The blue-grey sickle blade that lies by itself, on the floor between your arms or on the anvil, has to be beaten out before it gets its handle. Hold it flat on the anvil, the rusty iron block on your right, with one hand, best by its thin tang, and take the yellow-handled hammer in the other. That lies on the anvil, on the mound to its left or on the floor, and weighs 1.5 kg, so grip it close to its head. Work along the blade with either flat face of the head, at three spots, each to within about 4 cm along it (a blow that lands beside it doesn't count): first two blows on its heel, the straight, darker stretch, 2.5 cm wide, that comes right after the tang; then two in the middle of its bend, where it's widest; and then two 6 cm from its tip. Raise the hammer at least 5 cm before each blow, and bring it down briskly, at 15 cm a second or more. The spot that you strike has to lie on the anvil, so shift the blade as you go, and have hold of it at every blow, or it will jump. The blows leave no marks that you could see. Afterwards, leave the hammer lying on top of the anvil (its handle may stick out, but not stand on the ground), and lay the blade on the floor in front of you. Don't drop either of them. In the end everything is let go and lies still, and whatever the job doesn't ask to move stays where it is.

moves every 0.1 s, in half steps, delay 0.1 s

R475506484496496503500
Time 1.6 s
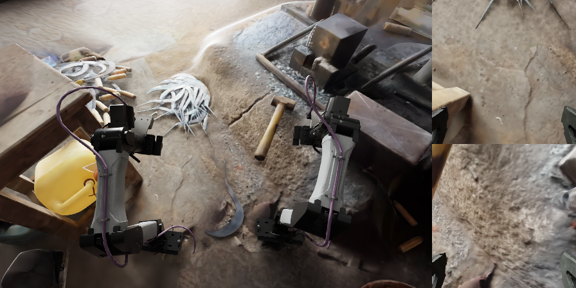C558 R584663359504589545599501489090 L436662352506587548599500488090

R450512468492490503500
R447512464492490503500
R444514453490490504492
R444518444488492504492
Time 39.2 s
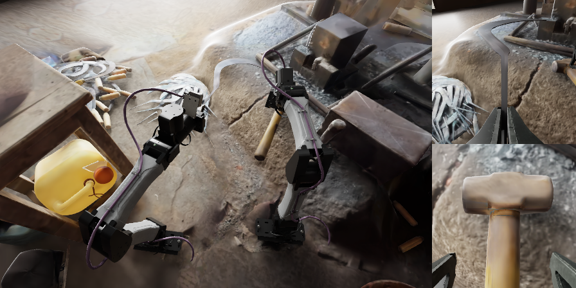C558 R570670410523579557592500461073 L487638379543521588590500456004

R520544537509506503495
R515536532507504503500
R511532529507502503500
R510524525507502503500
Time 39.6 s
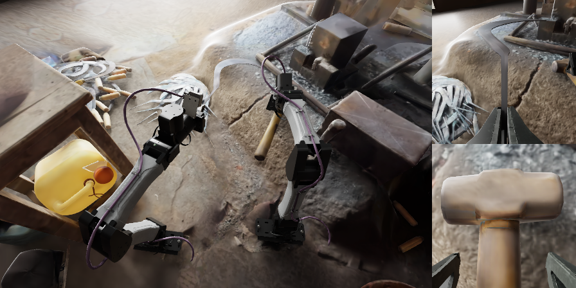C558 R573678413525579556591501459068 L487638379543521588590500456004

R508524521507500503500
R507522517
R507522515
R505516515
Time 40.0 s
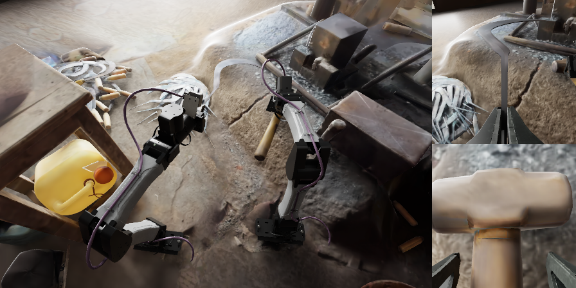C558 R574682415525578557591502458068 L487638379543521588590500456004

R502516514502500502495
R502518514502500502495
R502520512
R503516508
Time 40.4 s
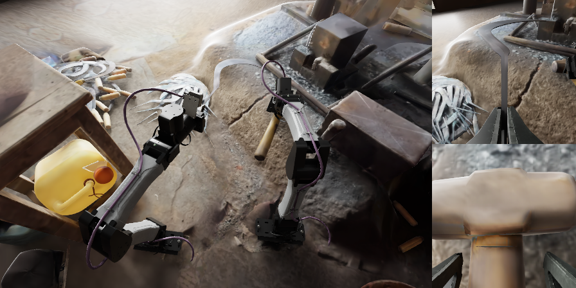C558 R575684416525577558591502458064 L487638379543521588590500456004

R503510508
R503504506
R503502506
R503504506
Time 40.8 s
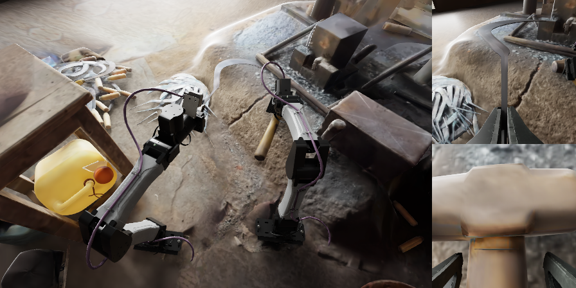C558 R574685417525577558591502458064 L487638379543521588590500456004

R503504506
R503504504
R500504502
hold
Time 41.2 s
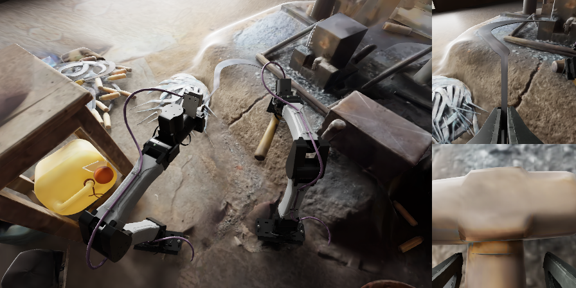C558 R575685417525577559590503457064 L487638379543521588590500456004

hold
hold
hold
hold
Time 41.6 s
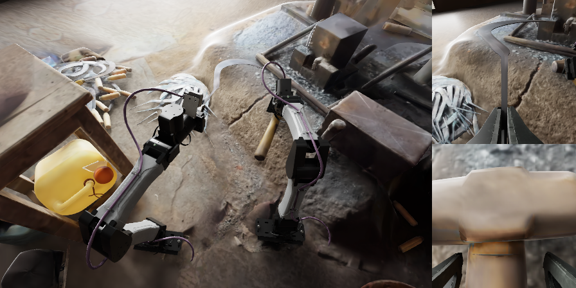C558 R575686417525577559591503458064 L487638379543521588590500456004

R500502500498500500460
R500502500498500500460
R500500500500498500460
R506500497498500498461
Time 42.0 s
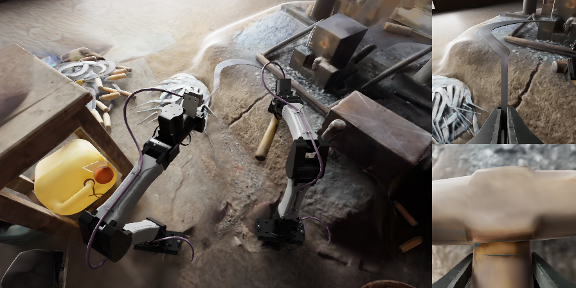C558 R574686418523577559591504459040 L487638379543521588590500456004

R506500497498502498461
R504500497498502498461
R504500497
R504500497
R504500497
R504500497
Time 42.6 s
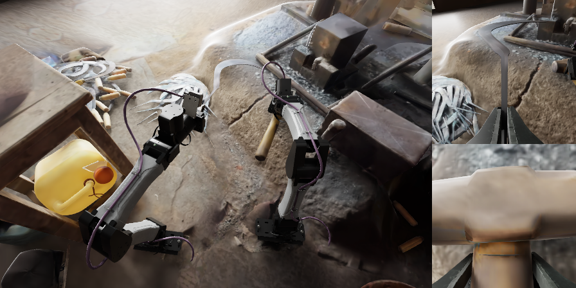C558 R574686418523577559591504459040 L487638379543521588590500456004

R504500497
R504500497
R504500497
R504500497
R504500497
R504500497
R504500497
R504500497
R504500497
R505478505506502497490
R506456513510502496490
R509430519513502496490
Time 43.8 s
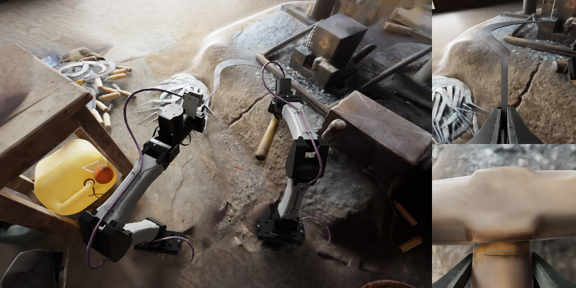C558 R574686418523578558591504459040 L487638379543521588590500456004

R510404525517504495490
R511376533528504495490
R511350541538504496490
R513352540544504495490
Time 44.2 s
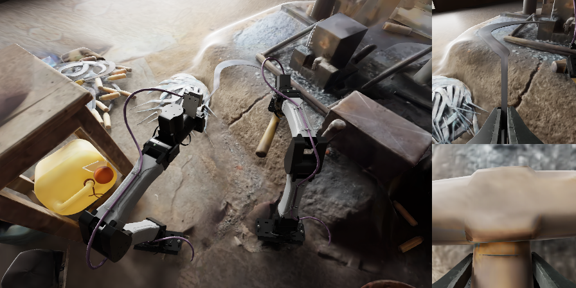C558 R574685418524582552591501458040 L487638379543521588590500456004

R513356540546504495490
R511356541550504494490
R511356541552504494490
R511358541552502494490
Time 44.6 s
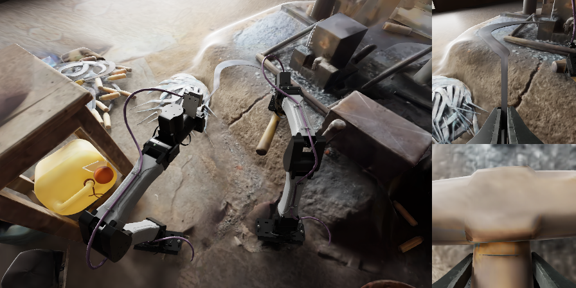C558 R574685418524584550591500458040 L487638379543521588590500456004

R511358543552502494490
R511360541552502494490
R509362543552502496490
R506360552556502497490
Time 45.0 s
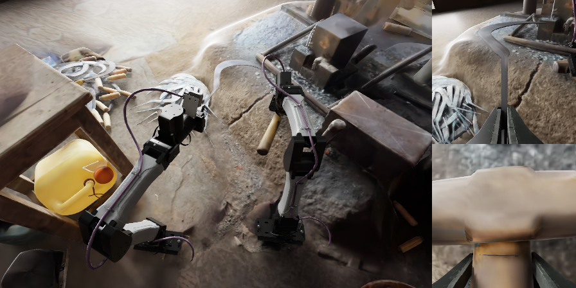C558 R575684417525584548591497458040 L487638379543521588590500456004

R499364553557502499490
R494358548551500500490
R490356540543498501490
R489352534539496502490
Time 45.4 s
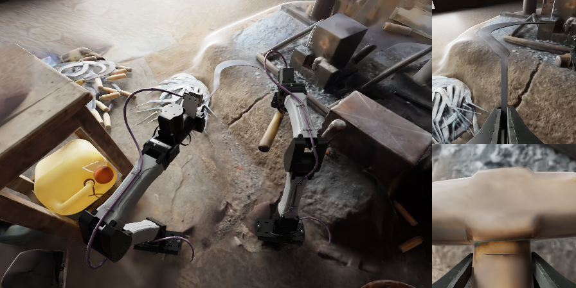C558 R577677417527581551590498456040 L487638379543521588590500456004

R492364536535496502490
R500386538534488496490
R511408543529482491490
R510450547523484492490
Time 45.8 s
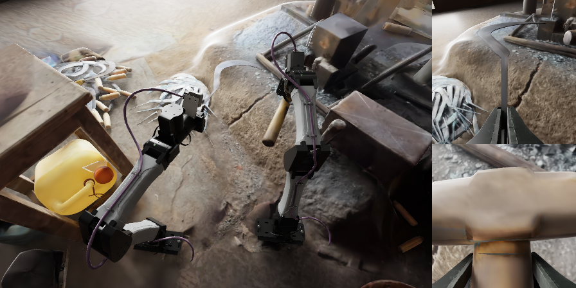C558 R577656416527575560590502457040 L487638379543521588590500456004

R518446548527478490490
R521428553534472486490
R516414558540468485490
R517388554550466482490
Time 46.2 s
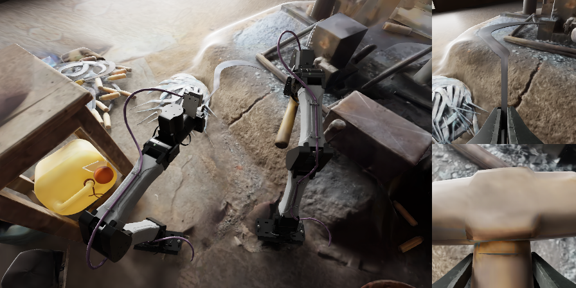C558 R584653413529575559593492464040 L487638379543521588590500456004

R516362550559462476490
R501364553560466484490
R494356552564468485490
R483364558563474492490
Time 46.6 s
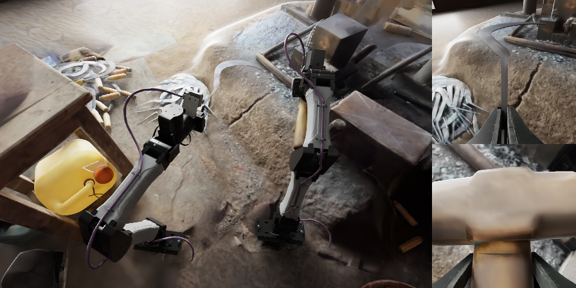C558 R590650412529574561595483475040 L487638379543521588590500456004

R491354554567470487490
R487366557563474490490
R502350550568468483490
R498358551567474487490
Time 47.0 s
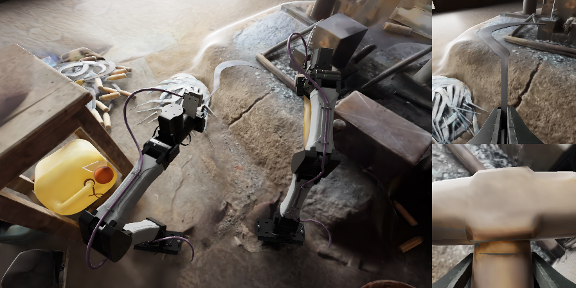C558 R592645411528570565596478482040 L487638379543521588590500456004

R491364554565476491490
R485362557567476491490
R478368562566476493490
R489350555570470484490 L528498497502506500497
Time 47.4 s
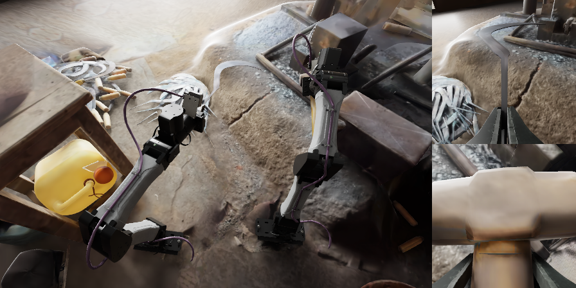C558 R596642409529568567595474485040 L487638379543521588590500456004

R488352553569472487490 L528498497
R486354553569476491490 L522498500
R481358556568480493490 L506494501
R474364561568480497490 L500490502
